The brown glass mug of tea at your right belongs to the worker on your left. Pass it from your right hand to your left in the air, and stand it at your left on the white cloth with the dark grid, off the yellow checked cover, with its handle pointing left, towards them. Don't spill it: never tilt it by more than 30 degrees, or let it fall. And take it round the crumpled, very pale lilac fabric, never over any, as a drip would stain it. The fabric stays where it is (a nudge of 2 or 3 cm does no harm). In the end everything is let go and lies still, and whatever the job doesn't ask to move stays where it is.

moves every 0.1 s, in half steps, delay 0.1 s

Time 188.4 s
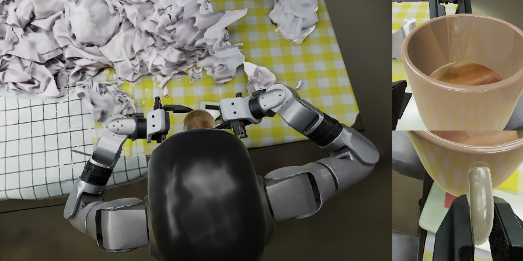C578 R511660286428567484480502598010e578628264 L499655284597524506506500400082e437646239

L510508500
L510508500
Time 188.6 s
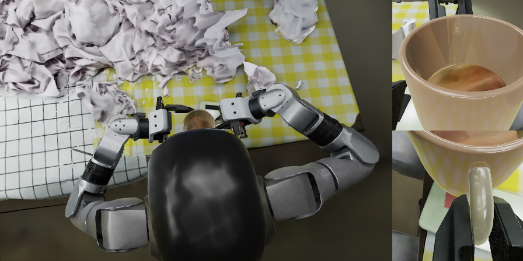C578 R511660286428567484480502598010e578628264 L500655284597524506506500400082e438647239

L508506500
L510506500
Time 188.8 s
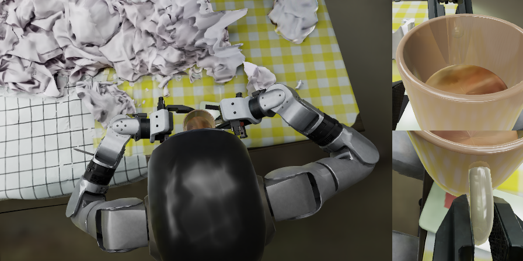C578 R511660286428567484480502598010e578628264 L501656284597524506506499400082e438647239

L510506500
L511506501
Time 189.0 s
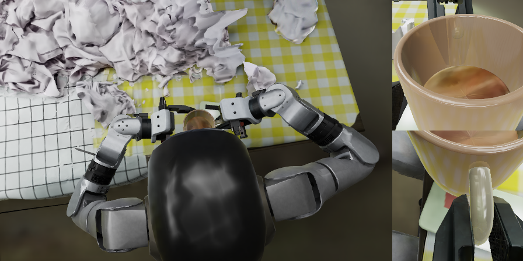C578 R511660286428567484480502598010e578628264 L501656284597524506506499400082e439647239

L511506501
L511506501
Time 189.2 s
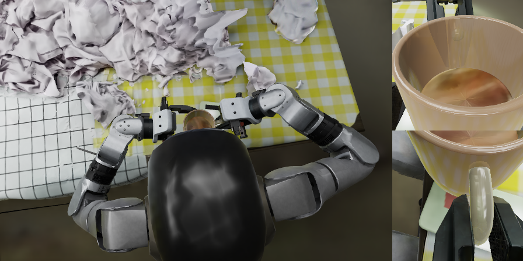C578 R511660286428567484480502598010e578628264 L502656284597524506506500400082e439648240

L508508500
L508508500
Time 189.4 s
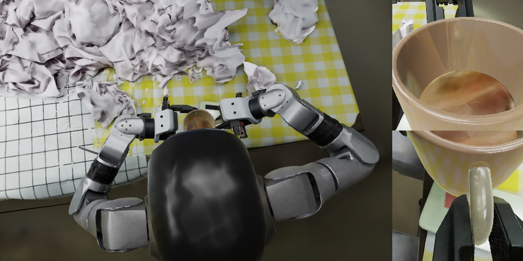C578 R511660286428567484480502598010e578628264 L503656284597524506506500400082e439648240

L508506500
L506506500500498502460
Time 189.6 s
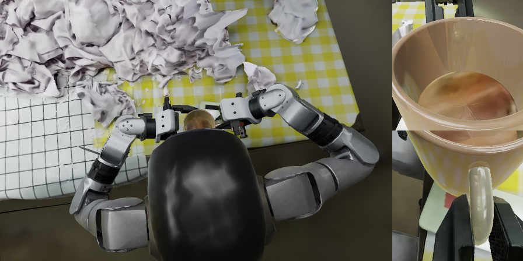C578 R511660286428567484480502598010e578628264 L504656284597524506506500400082e440648240

L502504501500498502460
L502504500500500502460
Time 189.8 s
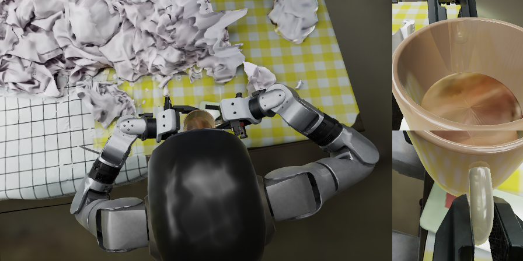C578 R511660286428567483480502598010e578628264 L504657285597524507507500400078e440648240

L501504498500500502460
L501504498500500502460
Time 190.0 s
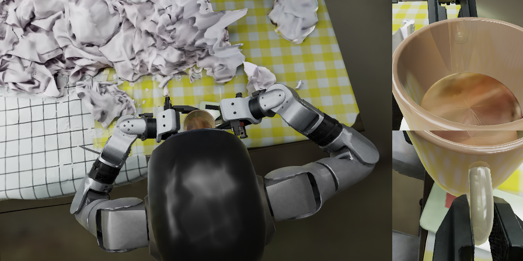C578 R511660286428567483480502598010e578628264 L504657285597525507507500400078e440648240

L503502497
hold
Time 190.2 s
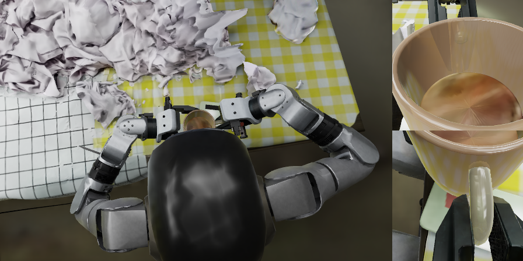C578 R511660286428567483480502598010e578628264 L504657285597525507507500400078e440648240

hold
hold
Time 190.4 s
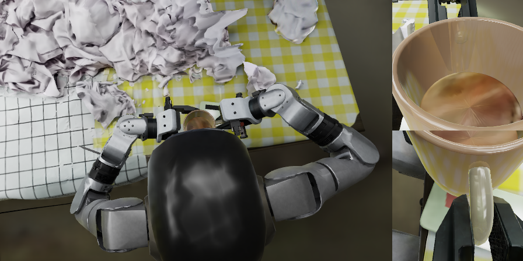C578 R511660286428567483480503598010e578628264 L504657285597525507507500400078e440648240

hold
R500500500500500500532
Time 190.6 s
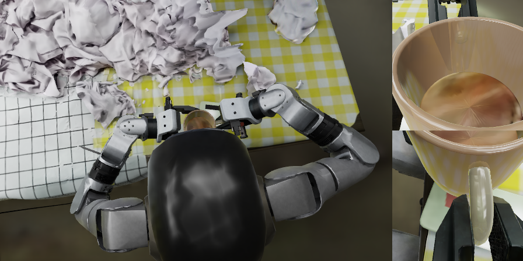C578 R511660286428567483480503598010e578628264 L504657285596525507507500400078e440648240

R500500500500500500532
R502504500498500499524 L501496498
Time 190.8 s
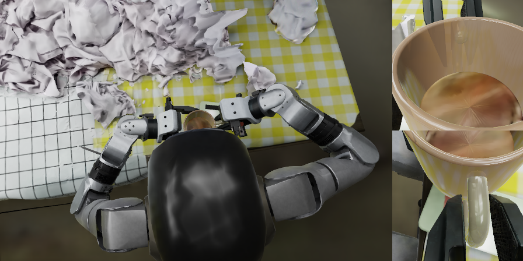C578 R510660286427566484479501598025e578628264 L504658284596527507508499400078e440648240

R506508499497500497506 L500490502
R506508499 L500490502
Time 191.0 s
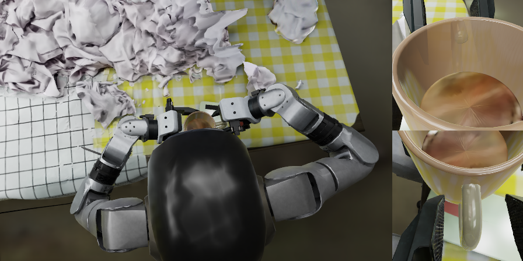C578 R510659286426566484479501598040e578628264 L504658284596527507507499400078e440648240

R506506499 L499492502
R506506500 L499496504
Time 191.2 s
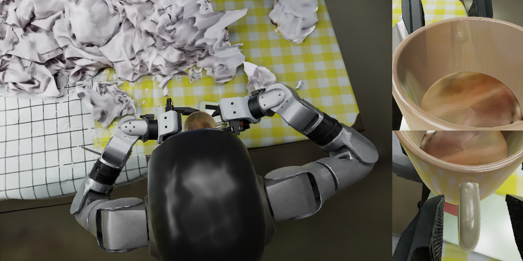C578 R510660286427566483479501598040e578628264 L504658284596526507507499400078e440648240

R513498501 L487496499501496498490
R519490503 L478498493502494500490
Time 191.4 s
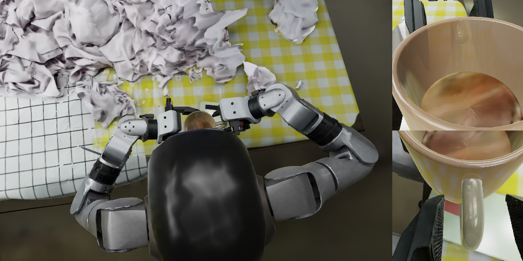C578 R511660286427566483479502598040e578628264 L504657284596525507507500400078e440648239

R520482505 L469500491500490500490
R518476506 L468496489502490500490
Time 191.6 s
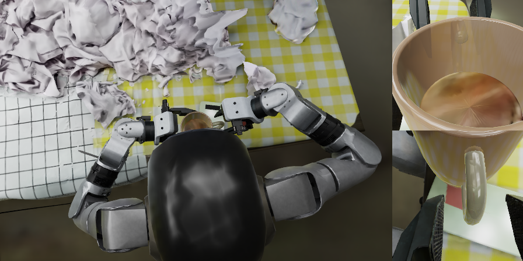C578 R513660286428567483479502598040e579627264 L502658283596526509510499400078e439648237

R518476506 L469494491502490500490
R518476506 L467496492502488500490
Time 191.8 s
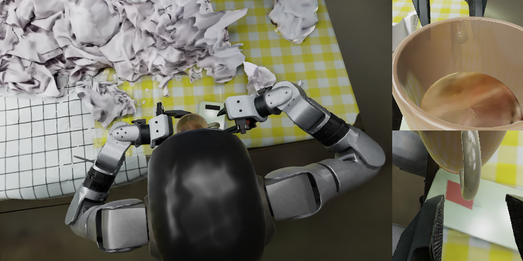C578 R514658287428567483479502598040e580625263 L499658282596525512513499401078e438647234

R518476506 L469494491502488500490
R518476506 L467496492502488500490
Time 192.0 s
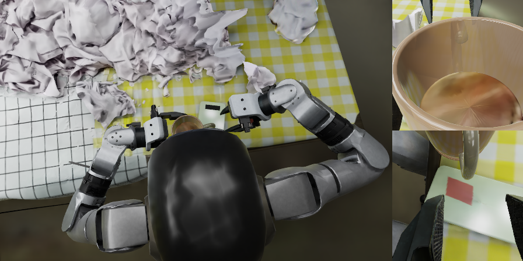C578 R516656287428567483479502598040e580624262 L496658281596525515516499401078e437646231

R516476506 L467496492502488501490
R516478506 L467496492502488501490
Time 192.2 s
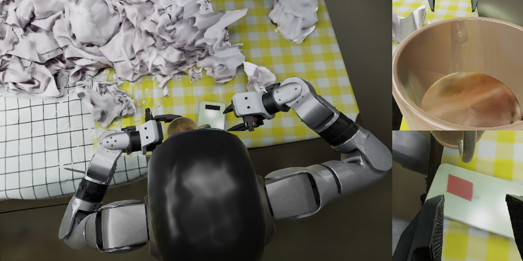C578 R518655288428567483479502598040e581623261 L494657281595525519520499402078e436645228

R516478504 L467498492502488501490
R516478504 L468496494502488500490
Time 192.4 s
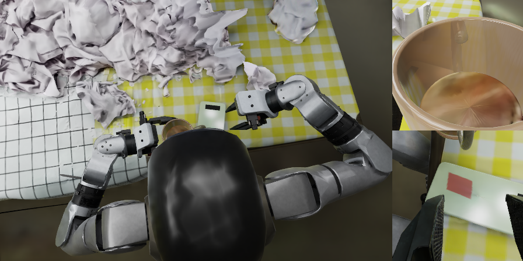C578 R519653288428567483479502598040e581622261 L491657280594525522523499403078e436643225

R509484504 L467498492502486500490
R505490505 L465498492500486502490
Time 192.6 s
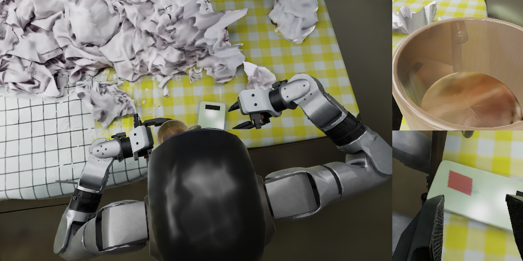C578 R520652288428567483479502598040e582621260 L488657279593525526527500404078e436642222

R500494502 L465498490500486502490
R500496502 L465498492500486502490
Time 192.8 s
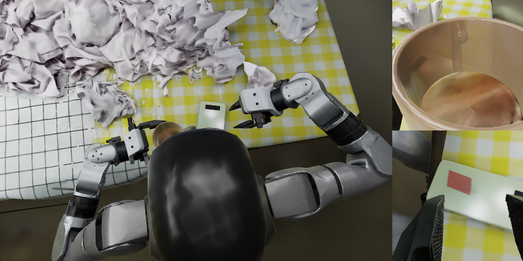C578 R521652288428567483479502598040e582621260 L485657278592525530531499405078e436641219

R500496500 L467498492500486500490
R500496500 L467498492500488502490
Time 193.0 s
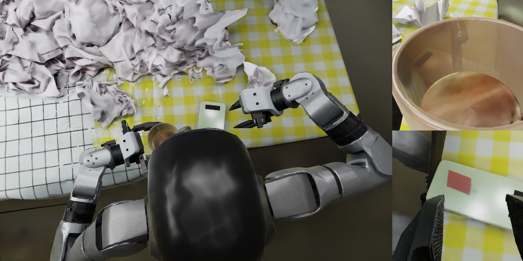C578 R521651288428567483479502598040e582621260 L482657277591525534536499407078e436640216

L465500490500486502490
L463502491500486502490e513492470
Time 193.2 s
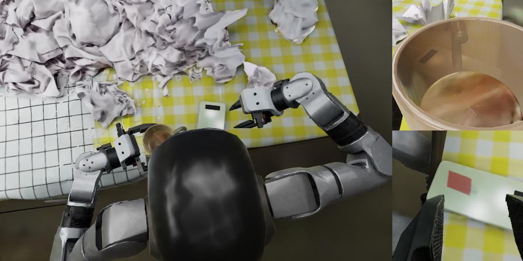C578 R521651288427567483479502598040e582620260 L480657277589525538539500408078e436639214

L463502491500484500490e515494469
L463502493500484502490
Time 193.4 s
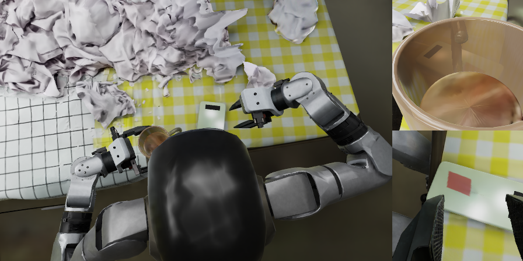C578 R521651288427567483479502598040e582620260 L477656276588524542543500410078e437638211

L462506489497484503490
L463504491498484500490
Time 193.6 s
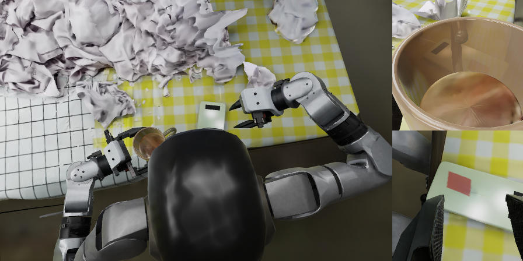C578 R521651288427567483479502598040e582620260 L474657275586524546547501412078e438637209

L462502489498484500490
L462502489498484500490
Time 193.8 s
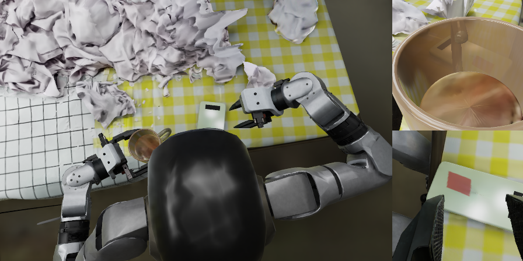C578 R521651288427567483479502598040e582620260 L471657274583524550551501414078e439636207

L462502489498484500490
L463504491498484500490
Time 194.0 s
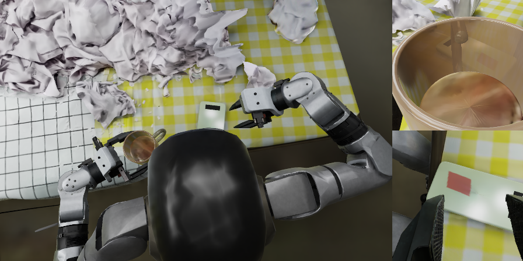C578 R521651288427567483479502598040e582620260 L468656273581524553555501416078e440636205

L463504491498484500490
L462504489496484501490
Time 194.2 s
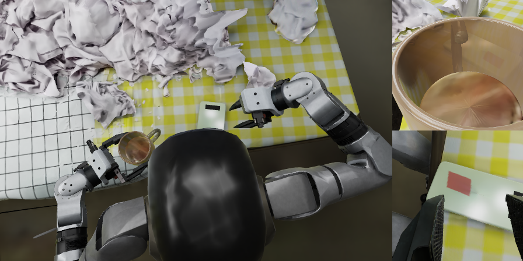C578 R521651288427567483479502598040e582620260 L465656273579524557559501419078e441635204

L462504487496482501490
L462504487496482501490
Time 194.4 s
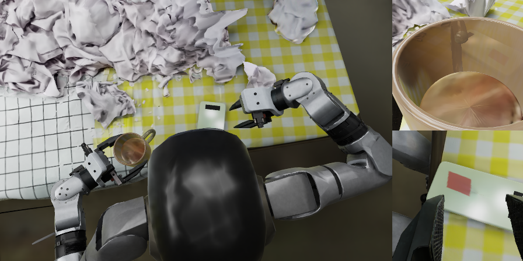C578 R521651288427567483479502598040e582620260 L463656272576524561562501422078e442634202

L462504489496482501490
L462504489496484501490
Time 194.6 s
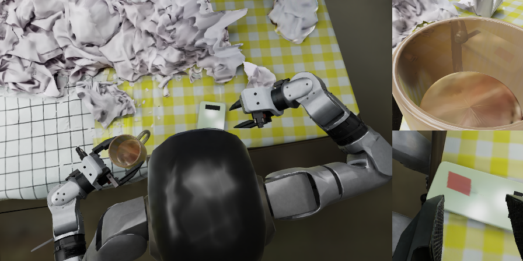C578 R521651288427567483479502598040e582620260 L460656271573524564566501425078e443634201

L462506487496482501490
L460506487496482501490
